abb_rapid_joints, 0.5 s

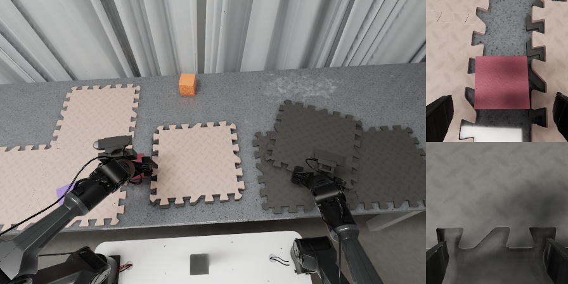R joints -1 48 -28 -23 43 39, 208 -362 34, 54 -24 -81, -40 -92 0, 88. L joints -39 72 -53 26 53 -56, 262 204 94, 55 3 -83, 7 -100 1, 95. Camera -104 -34 795, 52 -2 -85, -7 -100 -2
T_ROB_R: MoveAbsJ [-1.4,48.4,-28.4,-22.9,42.9,39.3], vmax, fine, tool0;
T_ROB_R: g_MoveTo 87.5;
T_ROB_L: MoveAbsJ [-38.7,71.6,-52.5,26.1,53.0,-56.2], vmax, fine, tool0;
T_ROB_L: g_MoveTo 95.3;

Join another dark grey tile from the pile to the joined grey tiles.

T_ROB_R: MoveAbsJ [-2.3,49.4,-25.6,-24.5,38.2,41.7], vmax, fine, tool0;
T_ROB_R: g_MoveTo 88.0;
T_ROB_L: g_MoveTo 96.5;
